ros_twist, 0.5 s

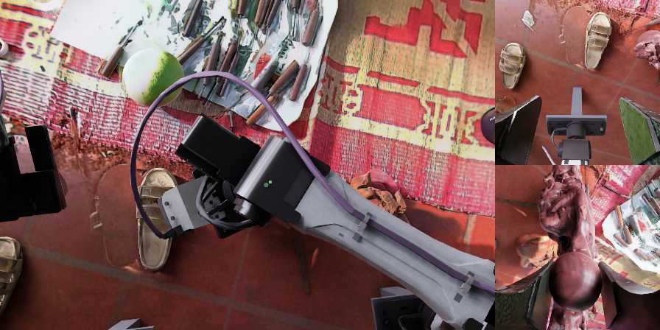R 251 -2 398, 1 25 -97, 96 28 8, 49. L 273 288 508, 39 0 -92, -1 -100 0, 86. Camera 179 11 1090, 15 -2 -99, -12 -99 0

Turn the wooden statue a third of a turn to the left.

right_twist: {linear: {x: 0.006, y: -0.022, z: -0.021}, angular: {x: 0.00, y: 0.00, z: 0.00}}
right_gripper: {position: 0.010}
left_twist: {linear: {x: 0.000, y: 0.000, z: 0.000}, angular: {x: 0.00, y: 0.00, z: 0.00}}
left_gripper: {position: 0.087}
